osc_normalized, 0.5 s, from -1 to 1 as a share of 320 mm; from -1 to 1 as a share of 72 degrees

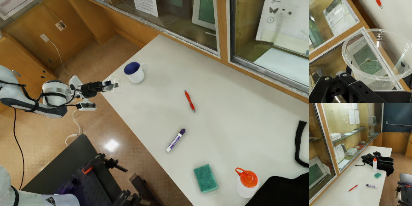R 472 318 144, 78 -63 -6, 30 44 -85, 76. Camera 388 -391 714, 18 61 -78, 70 -63 -33

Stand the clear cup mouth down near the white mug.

[-0.049, 0.174, -0.038, 0.453, -0.388, 0.206, -0.73]
